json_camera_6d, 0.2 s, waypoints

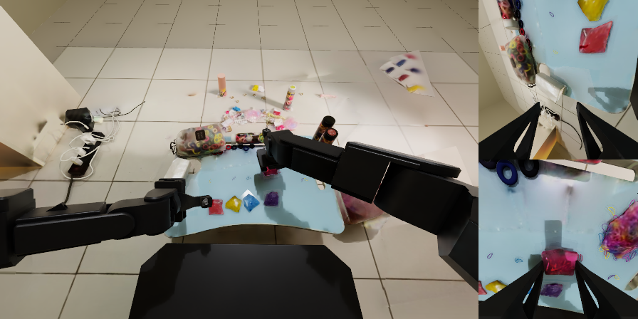R 111 31 698, -2 50 87, 98 -17 12, 49. L -174 97 559, -3 -7 100, 0 100 7, 59. Base. Camera 646, 1 -52 -86
{"right": {"position": [0.111, 0.031, 0.698], "rotation": [-0.202, -0.852, 0.482, 0.979, -0.165, 0.117], "gripper": 0.049}, "left": {"position": [-0.174, 0.097, 0.559], "rotation": [1.000, -0.004, 0.028, 0.002, 0.998, 0.069], "gripper": 0.059}, "base": [0.000, 0.000, 0.000]}

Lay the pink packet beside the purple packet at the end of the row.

{"right": {"position": [0.147, 0.074, 0.670], "rotation": [-0.329, -0.822, 0.465, 0.944, -0.276, 0.179], "gripper": 0.045}, "left": {"position": [-0.177, 0.094, 0.557], "rotation": [1.000, -0.009, 0.024, 0.007, 0.996, 0.087], "gripper": 0.060}, "base": [0.000, 0.000, -0.001]}
